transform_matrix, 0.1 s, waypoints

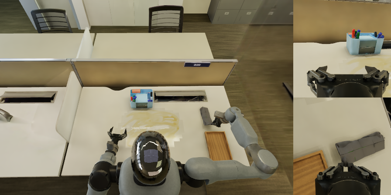R 447 -530 71, 26 9 -96, 92 -32 22, 11. L 413 214 93, 94 -15 -31, -15 -99 3, 102. Camera -177 20 1351, 57 -1 -82, -1 -100 1
right matrix: 0.292 0.919 0.265 0.447 0.942 -0.324 0.088 -0.530 0.166 0.224 -0.960 0.071; gripper: 0.011
left matrix: 0.311 -0.146 0.939 0.413 -0.020 -0.989 -0.147 0.214 0.950 0.027 -0.310 0.093; gripper: 0.102

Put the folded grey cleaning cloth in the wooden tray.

right matrix: 0.242 0.919 0.311 0.417 0.955 -0.282 0.092 -0.542 0.173 0.274 -0.946 0.088; gripper: 0.000
